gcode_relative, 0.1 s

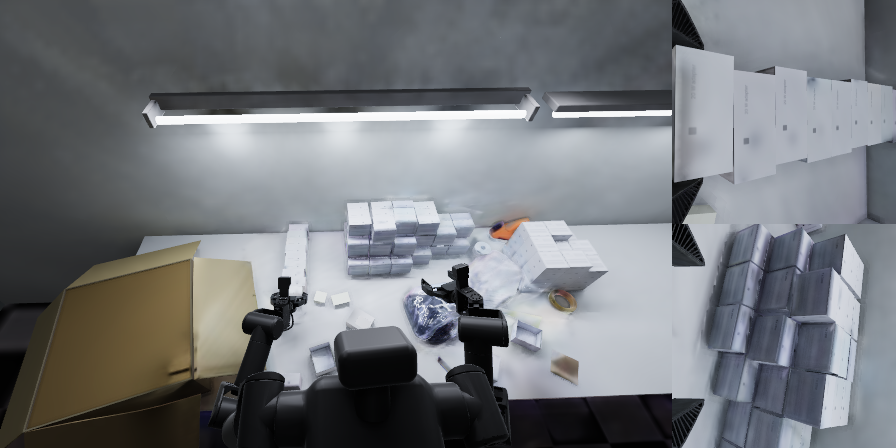R 488 -323 245, 81 23 -54, 28 -96 0, 108. L 521 253 51, 71 -2 -70, -3 -100 0, 105. Camera -90 72 1263, 64 -2 -77, -3 -100 0

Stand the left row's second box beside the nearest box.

T2 G91 G1 X0.0 Y0.0 Z0.0 A0.0 B0.0 C0.0 S81.3
